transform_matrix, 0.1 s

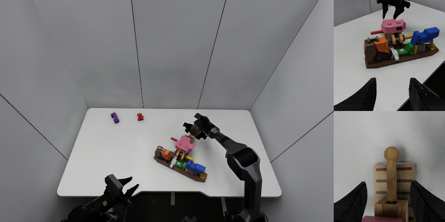R 448 -112 94, 33 7 -94, -48 -85 -23, 46. L 123 184 216, 65 -62 -44, -69 -73 1, 34. Camera -101 59 970, 63 -2 -77, 0 -100 2
right matrix: 0.814 -0.477 0.332 0.448 -0.525 -0.849 0.067 -0.112 0.249 -0.229 -0.941 0.094; gripper: 0.046
left matrix: 0.328 -0.688 0.648 0.123 -0.297 -0.726 -0.621 0.184 0.897 0.011 -0.442 0.216; gripper: 0.034

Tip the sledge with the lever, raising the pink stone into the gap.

right matrix: 0.754 -0.482 0.446 0.462 -0.610 -0.766 0.204 -0.123 0.243 -0.426 -0.872 0.098; gripper: 0.047
left matrix: 0.328 -0.688 0.647 0.123 -0.297 -0.726 -0.621 0.184 0.897 0.011 -0.442 0.216; gripper: 0.035
